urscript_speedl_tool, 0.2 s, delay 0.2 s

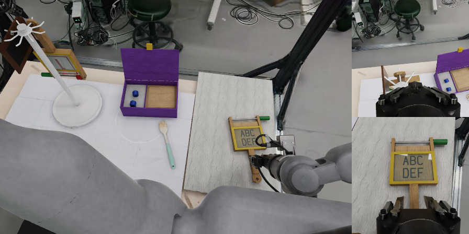R 294 813 264, -2 90 44, 100 0 5, 42. L -388 407 509, 11 88 46, 97 0 -24, 0. Camera 872, 0 88 47, 100 0 0

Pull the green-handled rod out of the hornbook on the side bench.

speedl(in_tool([0.004, 0.001, 0.065, 0.03, 0.09, 0.00]), a=5) # right
rq_move(132) # right
speedl(in_tool([-0.012, 0.039, 0.008, -0.05, -0.10, 0.25]), a=5) # left
rq_move(255) # left
